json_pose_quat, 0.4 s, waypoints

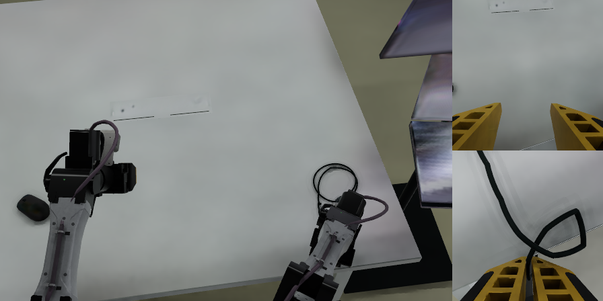R 136 -320 45, 14 -6 -99, -45 -90 0, 3. L 294 159 270, 56 -23 -79, -21 -97 13, 51. Camera -396 1 1326, 56 -7 -82, -13 -99 0
{"right": {"position": [0.136, -0.320, 0.045], "rotation": [0.016, 0.971, -0.228, 0.074], "gripper": 0.003}, "left": {"position": [0.294, 0.159, 0.270], "rotation": [0.097, 0.944, -0.082, 0.306], "gripper": 0.051}}

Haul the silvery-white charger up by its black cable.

{"right": {"position": [0.270, -0.321, 0.164], "rotation": [0.028, 0.959, -0.187, 0.210], "gripper": 0.000}, "left": {"position": [0.313, 0.020, 0.243], "rotation": [0.226, 0.881, -0.158, 0.384], "gripper": 0.050}}
